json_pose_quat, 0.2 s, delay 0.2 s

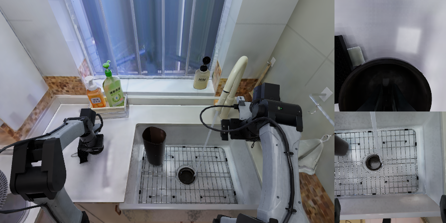R 273 -296 302, 42 2 -91, -2 -100 -3, 98. L 354 298 57, 16 10 -98, 13 -99 -8, 11. Camera -76 -45 801, 67 -1 -74, 0 -100 1
{"right": {"position": [0.273, -0.296, 0.302], "rotation": [0.014, -0.976, 0.015, -0.217], "gripper": 0.098}, "left": {"position": [0.354, 0.298, 0.057], "rotation": [0.043, -0.994, -0.062, -0.082], "gripper": 0.011}}

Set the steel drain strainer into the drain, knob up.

{"right": {"position": [0.273, -0.296, 0.303]}, "left": {"position": [0.339, 0.235, 0.088], "rotation": [0.030, -0.993, 0.013, -0.116], "gripper": 0.000}}
